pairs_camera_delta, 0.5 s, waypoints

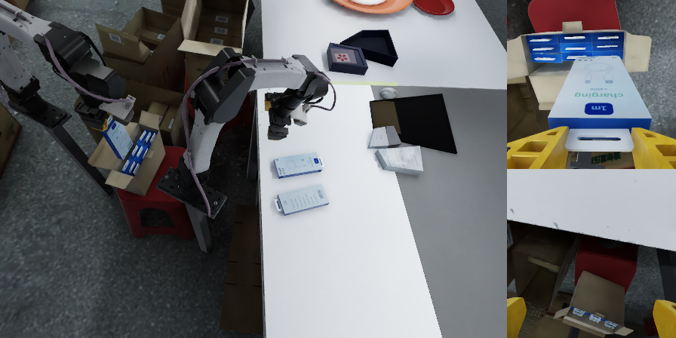R 52 -152 950, -36 29 89, 7 96 -28, 86. L -419 -141 854, -6 49 87, -28 83 -49, 40. Camera 865, 7 -48 -87

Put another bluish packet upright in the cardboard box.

R: position x=+120 y=+81 z=-34 rotation rx=-7.1 ry=+9.5 rz=-19.1 grip=+1 | L: position x=-20 y=+28 z=+34 rotation rx=+2.4 ry=-3.8 rz=+0.3 grip=-5
